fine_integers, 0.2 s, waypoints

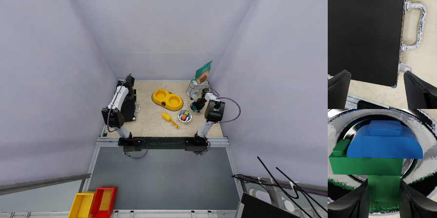R 341 -374 33, 14 18 -97, 80 -60 0, 32. L 339 313 186, 29 29 -91, 13 -96 -26, 67. Camera -175 -3 959, 48 0 -88, 0 -100 0
34132,-37396,3263,-27032,-13476,-3151,3212,33890,31261,18586,-28228,-1284,-4407,6671

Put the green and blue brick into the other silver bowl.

34219,-36934,3056,-26773,-13459,-3294,5792,33876,31260,18586,-28216,-1290,-4404,6637
